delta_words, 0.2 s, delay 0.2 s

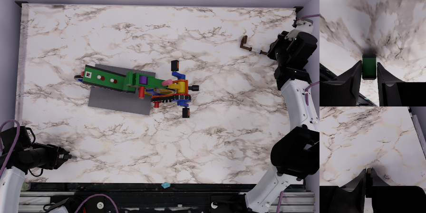R 459 818 312, 23 58 78, 96 0 -28, 10. L -353 828 -115, 3 100 -1, 22 0 98, 21. Camera 853, 1 100 8, 100 -1 0

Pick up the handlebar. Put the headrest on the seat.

R up 21 near 1 tipleft 1 close 10 L up 22 tipaway 0 close 21
